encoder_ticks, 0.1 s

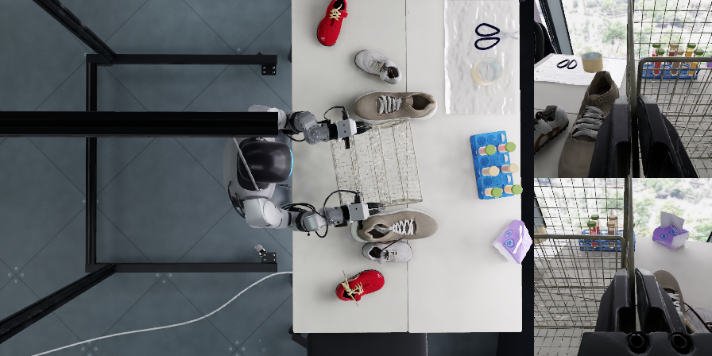R joints -48 -12 -12 -41 27 84 -12, 379 -119 235, 97 17 -15, 17 -98 0, 4. L joints -41 5 3 -51 -53 81 69, 336 128 231, 98 17 -12, 17 -98 0, 4. Camera -3 -57 1976, 2 1 -100, 100 1 2
1507,1917,1910,1580,2351,3007,1915,4,1581,2109,2081,1472,1446,2973,2831,4

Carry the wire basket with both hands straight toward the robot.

1550,1952,1897,1488,2362,3073,1892,0,1632,2128,2074,1424,1342,2972,2911,0
